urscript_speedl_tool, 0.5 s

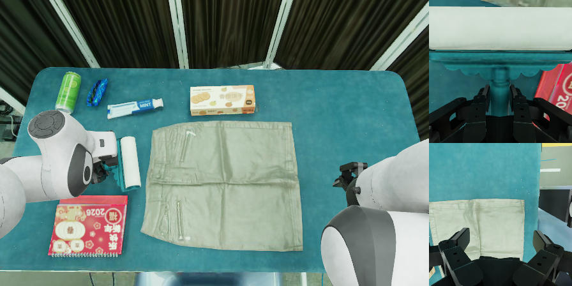R 260 563 78, 1 100 1, -7 1 -100, 85. L -333 819 232, -3 100 1, 22 2 -98, 26. Camera 885, 1 93 36, 100 -1 0

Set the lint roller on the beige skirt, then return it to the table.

speedl(in_tool([0.000, 0.000, 0.000, 0.00, 0.00, 0.00]), a=5) # right
rq_move(0) # right
speedl(in_tool([-0.024, -0.010, 0.050, -0.01, 0.00, -0.01]), a=5) # left
rq_move(254) # left
